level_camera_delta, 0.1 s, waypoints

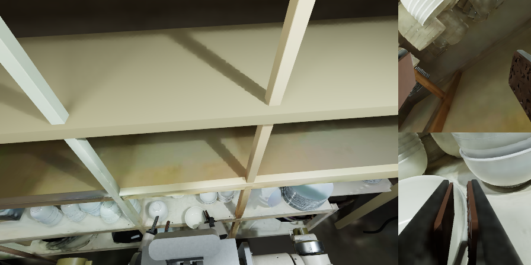R 0 1228 421, -32 30 90, 92 32 22, 8. L -233 1133 350, 19 0 98, -73 -67 15, 67. Camera 1289, -2 75 66, 100 3 0

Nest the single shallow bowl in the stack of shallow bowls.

R501493499501499500492 L500500500500500500499
